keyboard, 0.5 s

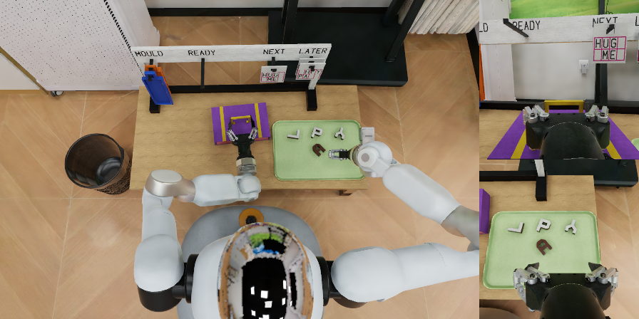R 386 1225 401, 0 94 35, 100 0 0, 101. L -4 1265 569, -10 6 99, 99 0 10, 80. Camera 1584, -1 96 29, 100 1 0

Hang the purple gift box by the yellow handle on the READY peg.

L> a15 r65 s2 k1 e2 x11
